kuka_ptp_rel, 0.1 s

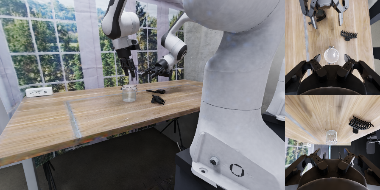R joints 10 37 1 -105 79 115 -3, 596 54 134, -5 90 -44, -100 -5 0, 85. L joints -3 20 0 -116 -21 134 62, 591 174 146, -2 -26 -96, -100 9 0, 85. Camera -155 570 250, 81 -52 -25, -54 -84 0

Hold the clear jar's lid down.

L: PTP_REL {A1 0.03, A2 0.61, A3 -0.04, A4 0.08, A5 -0.23, A6 0.49, A7 0.09}
